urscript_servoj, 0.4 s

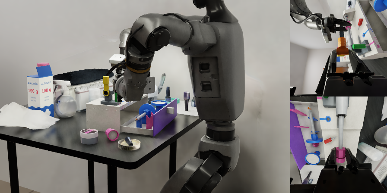R joints -102 -28 91 20 42 42 57, 319 0 125, 4 14 -99, 99 15 6, 22. L joints -73 98 -122 -27 25 -1 53, 251 134 167, 71 -70 -2, -1 2 -100, 28. Camera -322 1008 340, 47 -86 -21, -88 -48 1
servoj([-1.7756, -0.4827, 1.5962, 0.3546, 0.7364, 0.7365, 1.0025]) # right
rq_move(186) # right
servoj([-1.2737, 1.7107, -2.1365, -0.4775, 0.4376, -0.0135, 0.9260]) # left
rq_move(169) # left

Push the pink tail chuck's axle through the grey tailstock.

servoj([-1.7989, -0.3681, 1.5777, 0.4350, 0.7518, 0.7817, 1.0015]) # right
rq_move(200) # right
servoj([-1.4389, 1.8918, -2.0604, -0.2648, -0.0509, -0.6413, 0.2706]) # left
rq_move(180) # left
